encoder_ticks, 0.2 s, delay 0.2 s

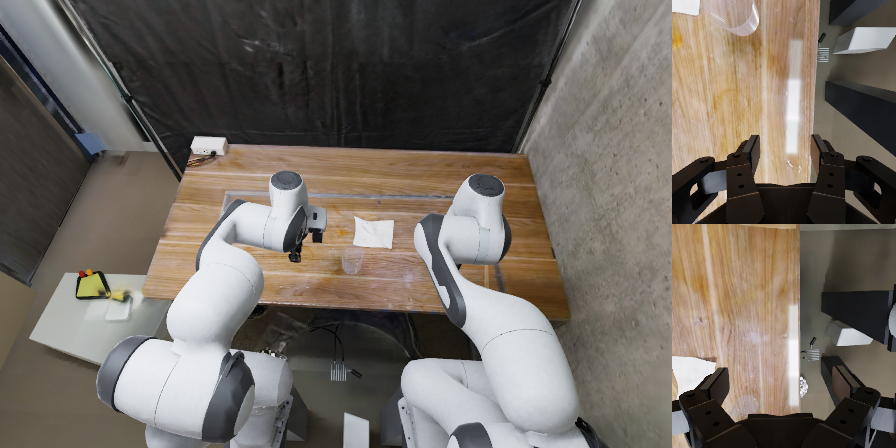R joints -1 -42 -1 -153 0 112 45, 332 -257 324, 3 1 -100, -100 3 -3, 85. L joints -6 -27 -10 -151 -4 123 33, 368 154 261, -1 2 -100, -100 -1 1, 44. Camera -157 7 1246, 53 3 -85, 5 -100 -1
2037,1569,2041,307,2053,3327,2561,85,1985,1736,1939,330,2001,3452,2424,44

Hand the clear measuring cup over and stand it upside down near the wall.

2037,1569,2041,307,2053,3327,2561,85,1964,1860,1887,369,1986,3537,2356,44
